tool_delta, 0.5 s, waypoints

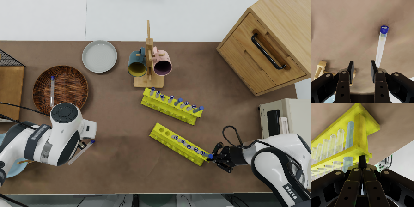R 261 793 -120, -62 75 -23, 33 -1 -94, 0. L -347 820 -40, -29 92 -27, 69 0 -72, 34. Camera 897, 2 99 16, 100 -2 0

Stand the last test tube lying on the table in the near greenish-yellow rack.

R508506509499501499499 L511544518500500500499
